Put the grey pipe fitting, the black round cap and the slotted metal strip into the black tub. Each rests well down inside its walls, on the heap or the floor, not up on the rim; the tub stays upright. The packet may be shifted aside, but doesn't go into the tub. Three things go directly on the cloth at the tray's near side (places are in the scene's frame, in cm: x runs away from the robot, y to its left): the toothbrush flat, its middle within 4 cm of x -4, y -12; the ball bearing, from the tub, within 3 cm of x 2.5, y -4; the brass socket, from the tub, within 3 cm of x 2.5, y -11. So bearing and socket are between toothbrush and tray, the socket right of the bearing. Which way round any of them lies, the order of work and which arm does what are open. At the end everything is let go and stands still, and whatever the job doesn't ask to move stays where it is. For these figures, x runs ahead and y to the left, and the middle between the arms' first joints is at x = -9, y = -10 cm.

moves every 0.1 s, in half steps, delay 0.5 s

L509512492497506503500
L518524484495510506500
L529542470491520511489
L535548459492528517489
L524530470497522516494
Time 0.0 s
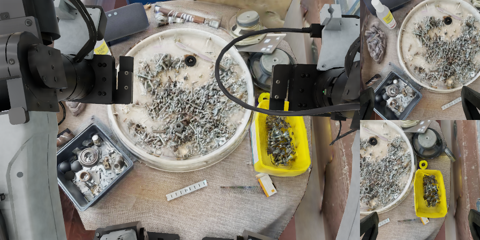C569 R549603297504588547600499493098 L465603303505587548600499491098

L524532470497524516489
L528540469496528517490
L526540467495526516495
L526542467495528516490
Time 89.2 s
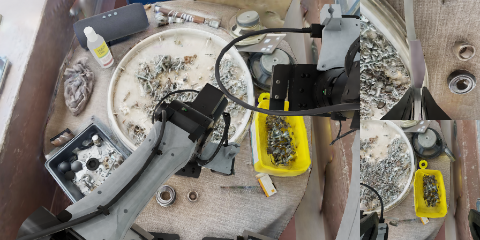C569 R549603297504588547600499493098 L500661277501600501483501401011

L493522448497478503490
L494536441497478503490
L492536443499482502490
L495538455500482500490
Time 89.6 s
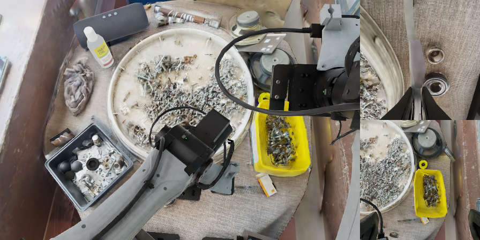C569 R549603297504588547600499493098 L498662264499600500490500400011

L498542468502482501490
L495544468500484503490
L496534476500486503490
L498528486502488501490
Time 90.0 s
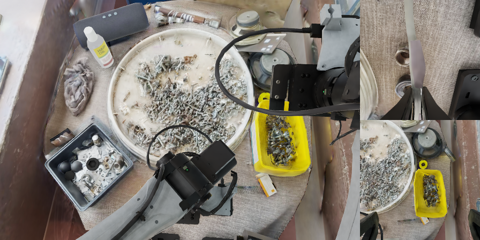C569 R549603297504588547600499493098 L497666254498600498495498400011

L502528491500490500490
L501526493500494500490
L501524493
L499522494
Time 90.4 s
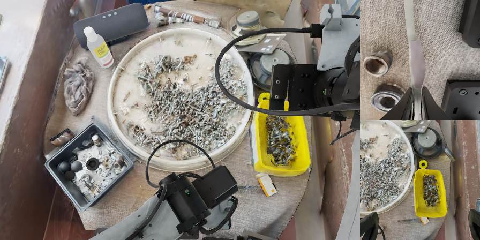C569 R549603297504588547600499493098 L496672250497600498499498400011

L503522497502496501490
L504520501
L506518502503496500490
L502514501
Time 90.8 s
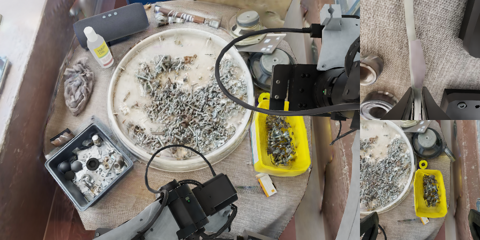C569 R549603297504588547600499493098 L497675249499600499501499400011

L497510500
L496508502
L496506502
L497506500
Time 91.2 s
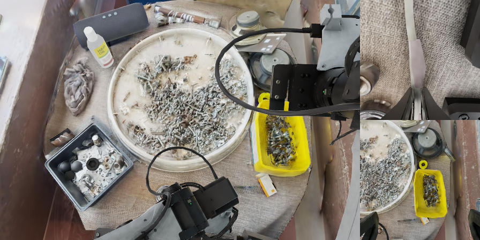C569 R549603297504588547600499493098 L498677249500600500501500400011

L496506502
L499506502
L497504503
L497504503
hold
L499502502502500501514
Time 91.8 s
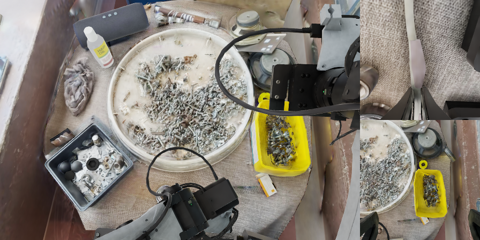C569 R549603297504588547600499493098 L498678248500600500502500400011

L499502502500500500513
L500500500500500500510
hold
hold
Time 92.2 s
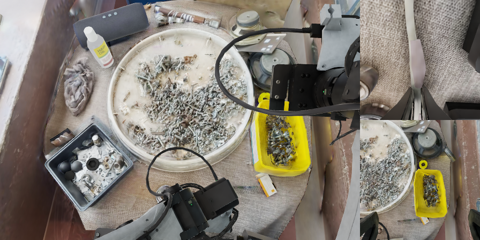C569 R549603297504588547600499493098 L498678248500600500502500400012

hold
L508468512504498495500
L516438521506496489500
L511408537508492486500
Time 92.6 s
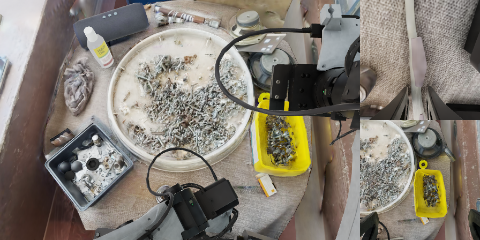C569 R549603297504588547600499493098 L498679248500600499502499400023

L504392549511488486500
L483396563512482489509
L471402577514478488509
L463416581512478492510
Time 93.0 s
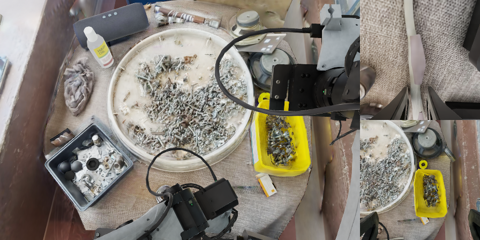C569 R549603297504588547600499493098 L498674249500600500504500400023

L461428574509482495506
L468446556507490495506
L475456544505494497500
L487472526
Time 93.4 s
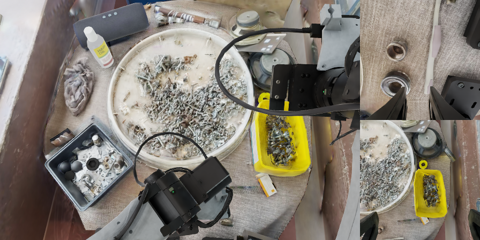C569 R549603297504588547600499493098 L493659258504600504521503402033

L497480516
L501484508
L502484507
L502484507
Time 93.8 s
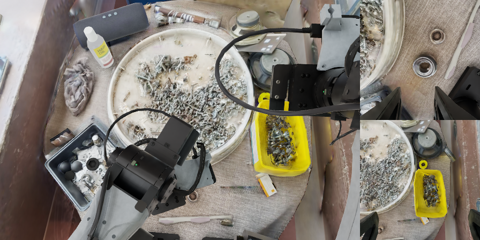C569 R549603297504588547600499493098 L488652267505599509531507405039

L503488505
L503494503
L503496500
hold
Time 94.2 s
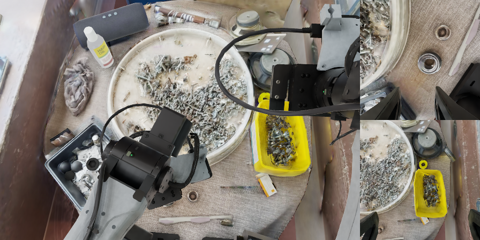C569 R549603297504588547600499493098 L487651268504600508530506405039

hold
hold
hold
hold
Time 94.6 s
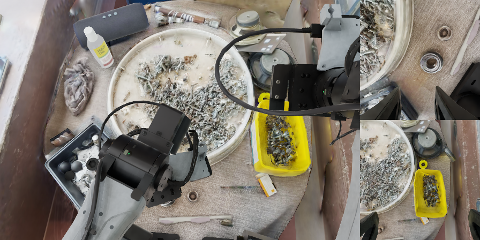C569 R549603297504588547600499493098 L487650268505599509530507405039

hold
hold
hold
hold
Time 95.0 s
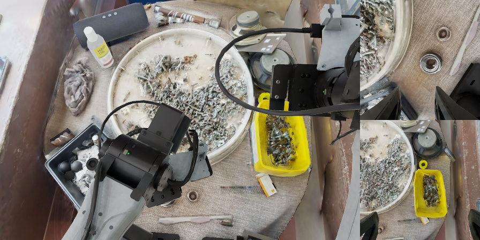C569 R549603297504588547600499493098 L487650268506599508530506405039

hold
hold
hold
hold
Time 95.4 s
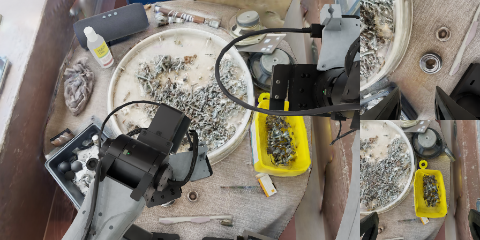C569 R549603297504588547600499493098 L487650268506599508530506405039

hold
hold
hold
hold
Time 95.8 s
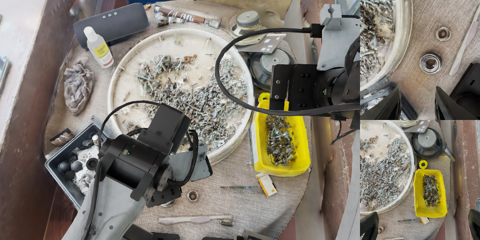C569 R549603297504588547600499493098 L487650268506599508530506405039

done
